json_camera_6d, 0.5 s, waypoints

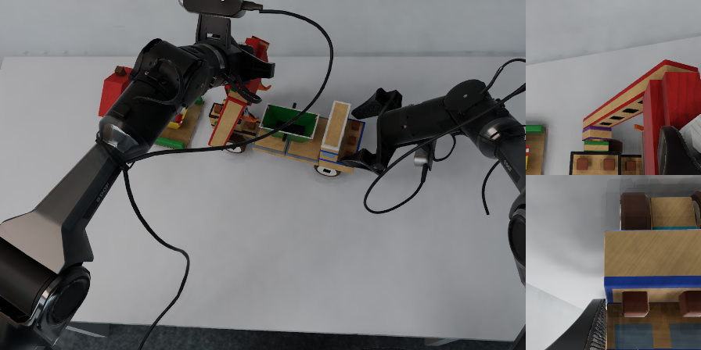R 162 -67 839, -63 13 76, -29 88 -39, 94. L -33 -179 724, 31 -30 90, 94 21 -25, 21. Camera 849, -6 -41 -91
{"right": {"position": [0.162, -0.067, 0.839], "rotation": [0.718, 0.466, 0.518, -0.289, 0.876, -0.387], "gripper": 0.094}, "left": {"position": [-0.033, -0.179, 0.724], "rotation": [0.118, -0.931, -0.346, 0.944, 0.213, -0.252], "gripper": 0.021}}

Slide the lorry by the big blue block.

{"right": {"position": [0.158, -0.065, 0.840], "rotation": [0.716, 0.461, 0.525, -0.278, 0.877, -0.391], "gripper": 0.036}, "left": {"position": [-0.033, -0.179, 0.724], "rotation": [0.119, -0.931, -0.344, 0.944, 0.214, -0.251], "gripper": 0.000}}
